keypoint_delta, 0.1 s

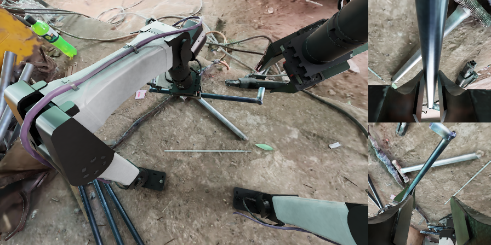R 183 290 200, 2 97 26, 37 23 -90, 55. L 3 435 247, 9 99 8, 16 -10 98, 19. Camera 551, -11 95 30, 99 11 0

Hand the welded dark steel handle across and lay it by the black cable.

R482513513495504489463499489 L499483509508498496516496533
